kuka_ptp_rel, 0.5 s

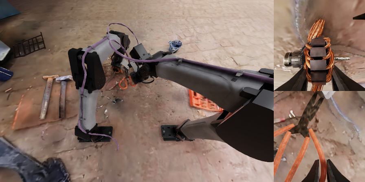R joints 37 99 72 -40 -4 8, 316 0 125, 28 30 -91, 51 -85 -13, 10. L joints -19 142 126 -77 -23 84, 466 154 67, 10 38 -92, -97 24 0, 32. Camera 57 -2 560, 37 -1 -93, -2 -100 0

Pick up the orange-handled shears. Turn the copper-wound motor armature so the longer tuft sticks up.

R: PTP_REL {A1 -0.04, A2 0.34, A3 0.56, A4 -0.58, A5 -0.19, A6 -0.09}
R: GRIP(0.0)
L: PTP_REL {A1 -0.74, A2 -0.57, A3 -2.88, A4 2.03, A5 -0.04, A6 -0.29}
L: GRIP(0.0)
